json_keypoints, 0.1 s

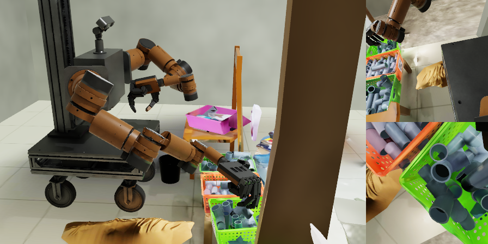R 686 -523 143, -6 3 -100, -20 98 5, 26, tips -93 -77 145, -103 -122 148, -63 -118 139, -37 -90 42, -19 -109 35. L 131 21 360, 10 -50 -86, -82 -53 21, 59, tips -94 72 150, -110 134 156, -83 148 152, -36 90 43, -18 109 35. Camera 568 -1835 973, -10 93 -34, 99 11 0
{"right": {"points": [693.4, -527.2, 262.6, 690.5, -545.8, 141.9, 681.2, -500.4, 144.0], "thumb": [-93.1, -77.5, 145.2], "index": [-102.5, -122.2, 148.5], "middle": [-63.3, -117.5, 139.0], "ring": [-37.3, -90.3, 42.3], "little": [-18.6, -108.9, 35.3]}, "left": {"points": [118.4, 80.9, 463.4, 97.9, 0.2, 368.4, 163.1, 41.9, 351.8], "thumb": [-94.5, 72.4, 150.4], "index": [-109.6, 134.2, 155.9], "middle": [-82.7, 148.4, 151.7], "ring": [-36.5, 90.1, 42.9], "little": [-18.4, 109.1, 34.8]}}

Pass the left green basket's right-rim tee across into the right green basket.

{"right": {"points": [693.4, -527.3, 262.6, 693.4, -559.7, 141.2, 678.4, -486.8, 144.6], "thumb": [-93.4, -74.9, 147.8], "index": [-109.0, -131.9, 153.8], "middle": [-77.7, -140.1, 149.5], "ring": [-37.5, -90.5, 42.3], "little": [-18.8, -109.1, 35.2]}, "left": {"points": [118.5, 80.9, 463.4, 98.2, 0.3, 368.3, 162.9, 41.8, 351.8], "thumb": [-94.2, 72.4, 150.4], "index": [-109.8, 134.6, 156.1], "middle": [-82.1, 147.8, 151.9], "ring": [-36.6, 90.3, 43.0], "little": [-18.4, 109.2, 35.2]}}
